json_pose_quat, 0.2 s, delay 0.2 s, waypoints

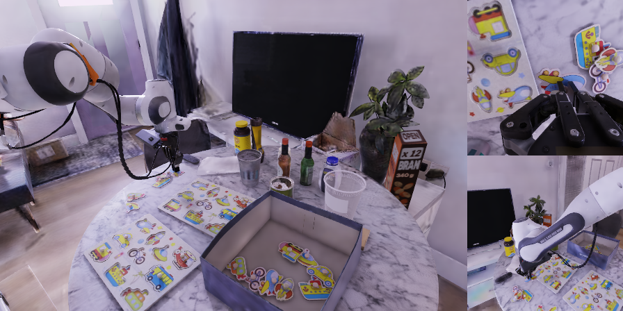R 666 350 70, 0 -2 -100, 18 98 -2, 12. Camera 147 -421 599, 66 58 -48, 64 -77 -6
{"arm": {"position": [0.666, 0.350, 0.070], "rotation": [0.001, 0.089, 0.996, -0.012], "gripper": 0.012}}

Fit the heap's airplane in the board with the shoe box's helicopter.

{"arm": {"position": [0.702, 0.257, 0.042], "rotation": [-0.001, -0.092, 0.996, -0.002], "gripper": 0.000}}
